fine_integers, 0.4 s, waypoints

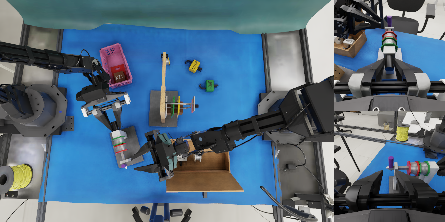R -179 74 135, -34 91 -25, 94 35 0, 25. L -63 155 113, -88 -31 -36, -33 94 -1, 18. Camera -132 -15 771, 19 0 -98, 2 -100 1
-17911,7424,13520,-10850,-15674,-8432,2525,-6322,15529,11329,3225,-19164,2329,1764

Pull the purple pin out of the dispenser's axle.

-18008,7500,14926,-10715,-15487,-8515,2388,-6320,15526,11303,3218,-19174,2313,1430
